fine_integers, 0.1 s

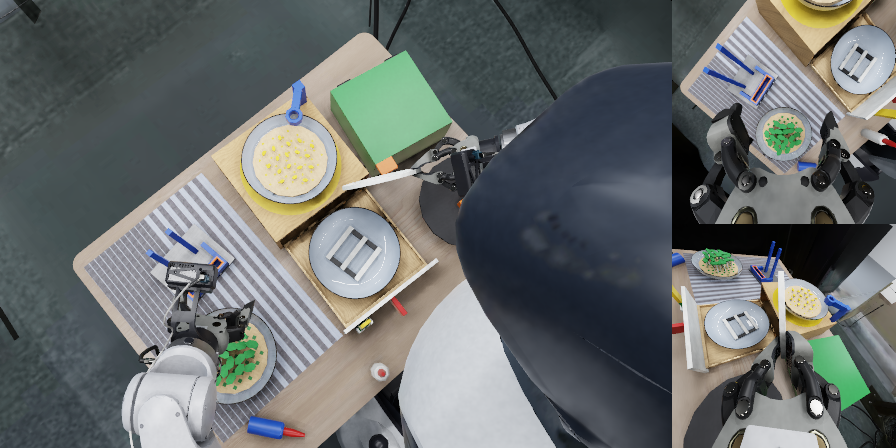R 305 -156 197, 53 78 -32, 84 -44 31, 7. L 347 242 200, 41 -41 -82, -71 -71 0, 97. Camera 176 135 1134, 15 -13 -98, -65 -76 0
30485,-15557,19718,-18224,-13908,-15545,702,34695,24229,20047,25813,-10650,8157,9712

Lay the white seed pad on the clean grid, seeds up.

30193,-14470,19491,-17005,-15790,-15840,0,34713,24254,20020,25819,-10637,8153,9812
